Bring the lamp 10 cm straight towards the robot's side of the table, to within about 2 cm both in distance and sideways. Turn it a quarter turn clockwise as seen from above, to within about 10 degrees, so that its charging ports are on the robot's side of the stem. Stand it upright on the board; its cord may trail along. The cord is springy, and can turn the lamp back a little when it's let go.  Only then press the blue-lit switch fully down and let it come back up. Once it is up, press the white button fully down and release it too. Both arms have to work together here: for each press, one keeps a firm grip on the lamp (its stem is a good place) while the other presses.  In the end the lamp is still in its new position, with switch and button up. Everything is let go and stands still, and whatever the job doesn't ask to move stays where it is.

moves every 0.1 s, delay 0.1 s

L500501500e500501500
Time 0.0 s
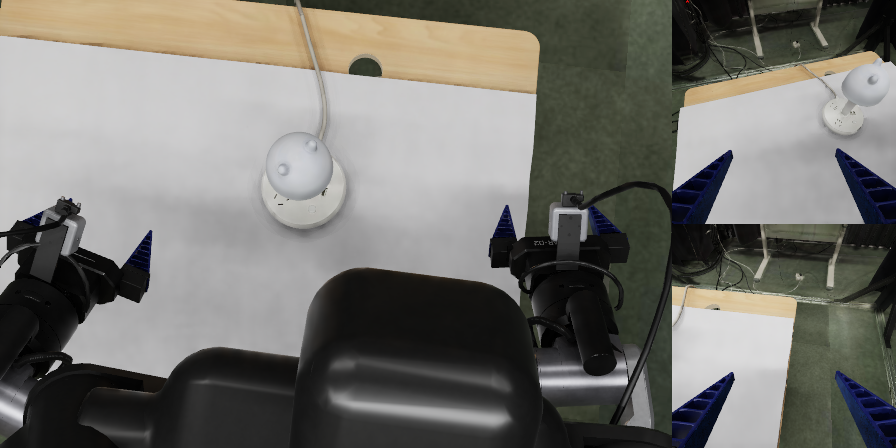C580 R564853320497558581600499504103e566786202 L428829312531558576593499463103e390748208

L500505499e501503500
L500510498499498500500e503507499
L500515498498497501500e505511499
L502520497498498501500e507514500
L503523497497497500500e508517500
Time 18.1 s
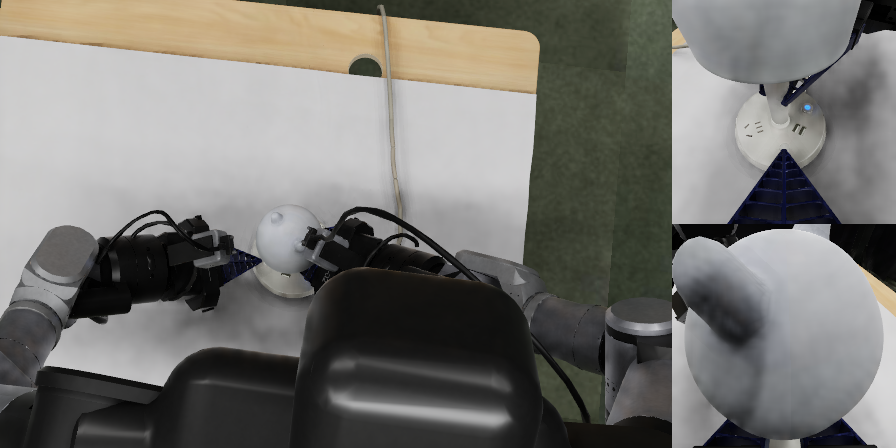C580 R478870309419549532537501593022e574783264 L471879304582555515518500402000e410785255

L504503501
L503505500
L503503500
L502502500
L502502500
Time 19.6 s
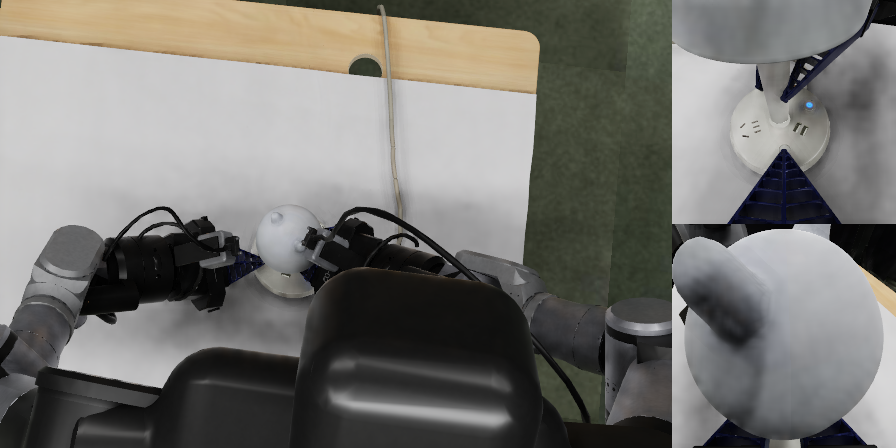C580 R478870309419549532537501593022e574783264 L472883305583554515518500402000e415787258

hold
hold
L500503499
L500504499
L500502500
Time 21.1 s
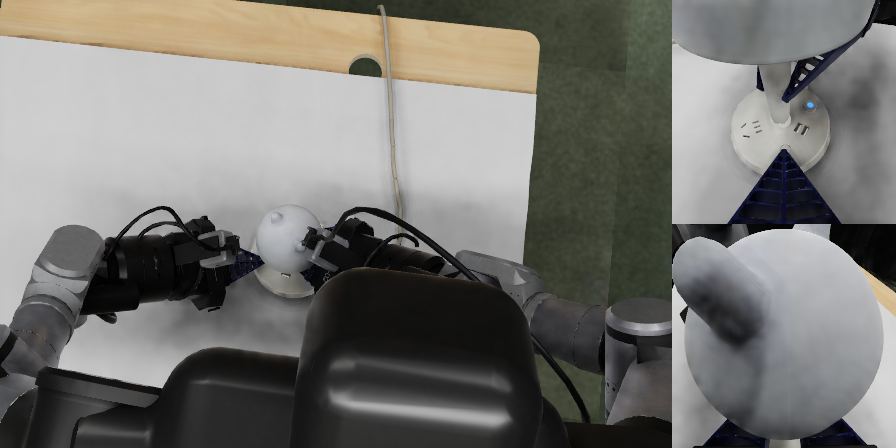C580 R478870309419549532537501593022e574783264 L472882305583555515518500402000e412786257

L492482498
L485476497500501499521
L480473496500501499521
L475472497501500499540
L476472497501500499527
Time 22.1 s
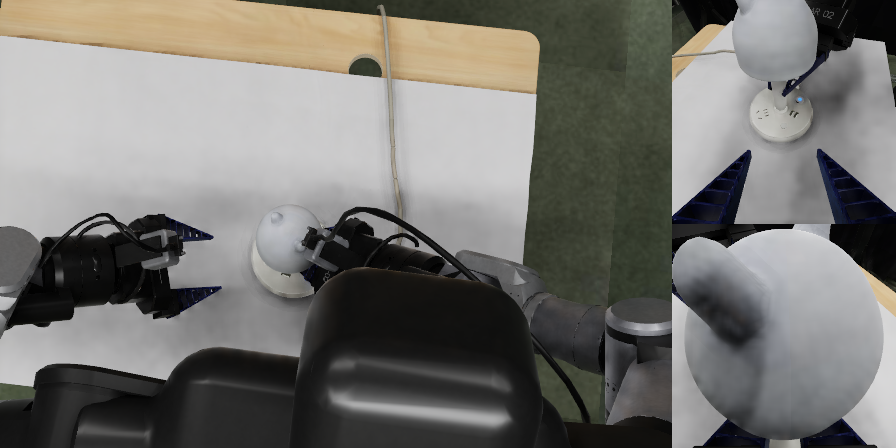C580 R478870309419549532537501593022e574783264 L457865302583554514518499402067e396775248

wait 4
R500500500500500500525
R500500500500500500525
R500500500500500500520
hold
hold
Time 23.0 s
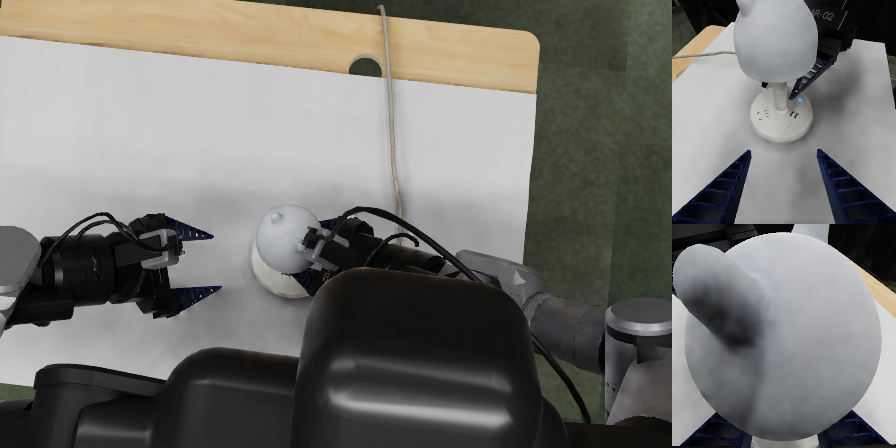C580 R478870309419549532537500593046e574783264 L457865302583554515518499402067e396775248

hold
hold
R500501500500500500512
R500501500500500500512
R500501499500500500506
hold
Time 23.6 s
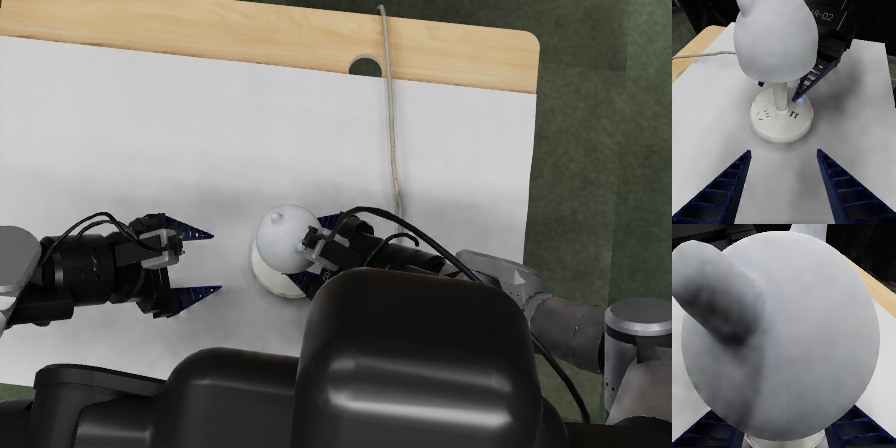C580 R478870310419549533537500593057e574783264 L457865302583554515518499402067e396775248

hold
hold
R503498498500500500513
R507495497500500500513
R515489493500500500519
R521483490500500500513
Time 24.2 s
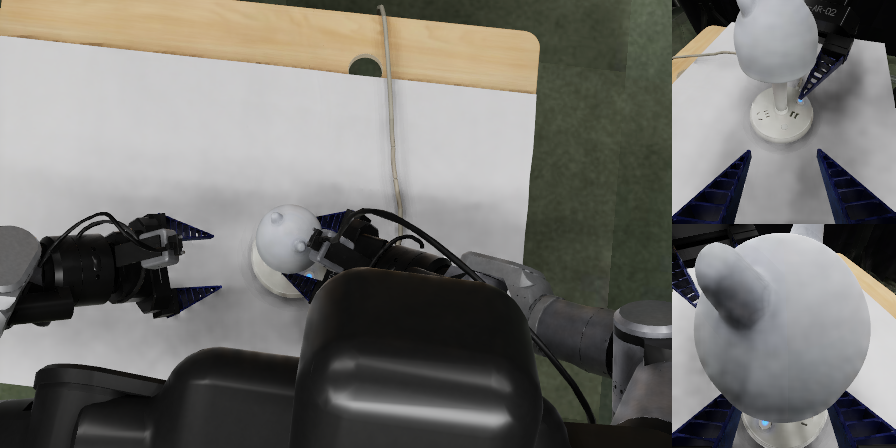C580 R482868308419549532537500593075e579781262 L457865302583554515518499402067e396775248

R527479487500500500507
R529475486
R528477486
R524479488
R515485491
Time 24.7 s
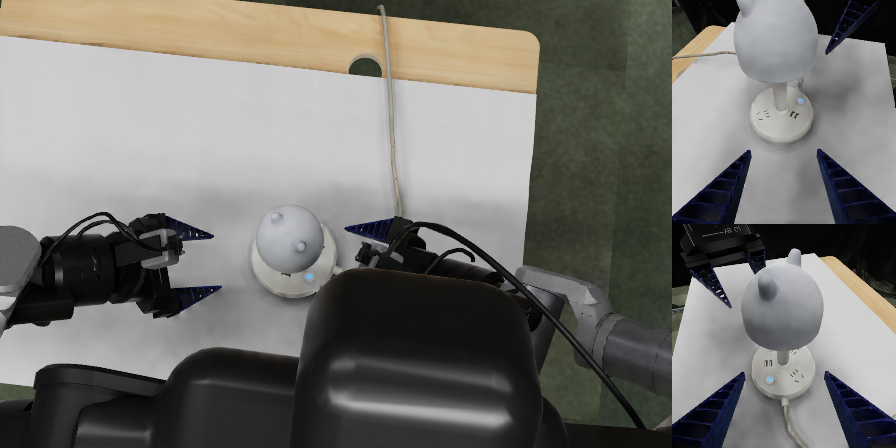C580 R497858302419549533537500593082e594775257 L457865302583554515518499402067e396775248

R509491495
R503495497
R501498499
hold
hold
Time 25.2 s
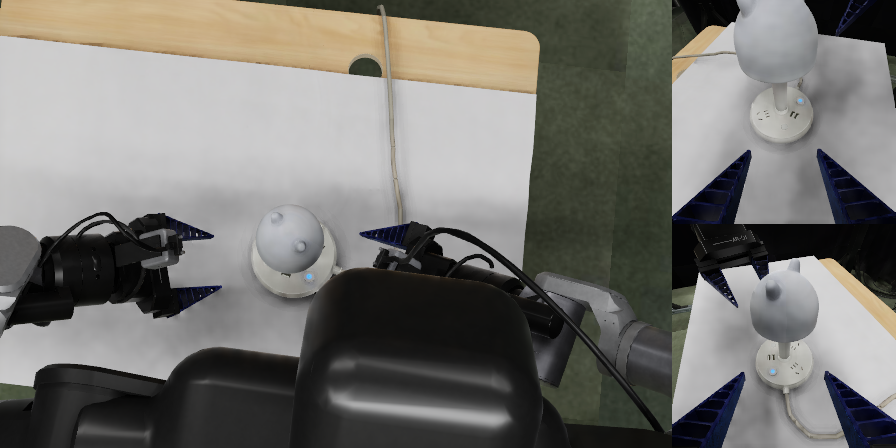C580 R499856301419549533537500593082e599773255 L457865302583554515518499402067e396775248

hold
hold
hold
hold
hold
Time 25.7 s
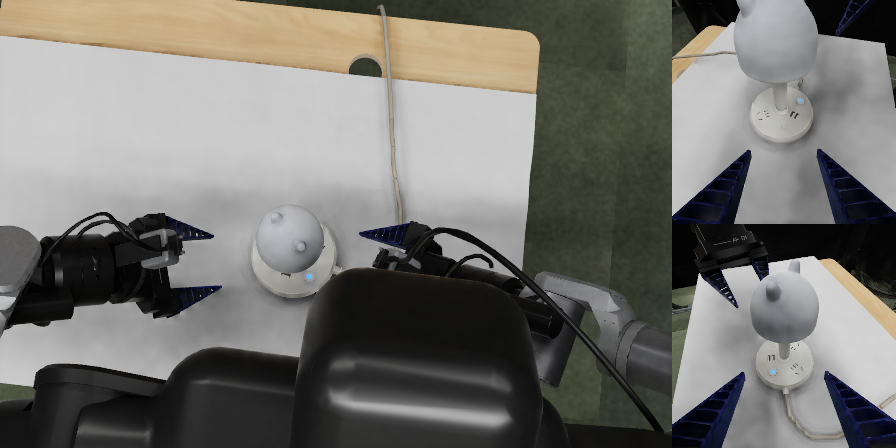C580 R499856301419549532537500593082e599773255 L457865302583554515518499402067e396775248

hold
hold
hold
hold
hold
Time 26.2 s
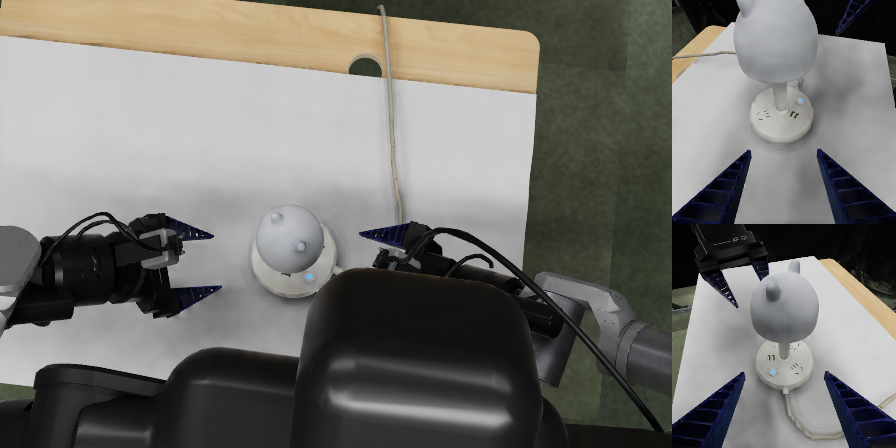C580 R499856301419549532537500593082e599773255 L457865302583554515518499402067e396775248

done
